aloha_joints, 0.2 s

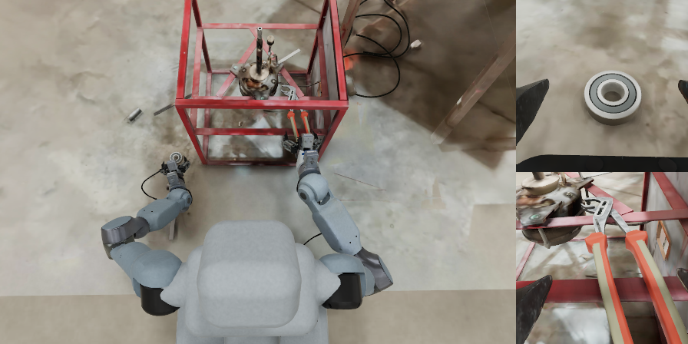R joints -62 58 10 123 48 -37 39, 548 -187 418, 90 5 -43, 4 -100 -3, 101. L joints 35 -50 50 -58 -82 -26 -32, 567 390 69, 82 26 -50, 30 -96 -1, 100. Camera 29 -9 1514, 31 -1 -95, -1 -100 1
[0.610, -0.877, 0.865, -1.019, -1.425, -0.455, -0.556, 0.99, -1.079, 1.015, 0.170, 2.139, 0.839, -0.651, 0.677, 1.00]

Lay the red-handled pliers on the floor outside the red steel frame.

[0.613, -0.877, 0.859, -1.019, -1.423, -0.454, -0.556, 1.00, -1.042, 1.037, 0.139, 2.111, 0.837, -0.657, 0.708, 1.00]
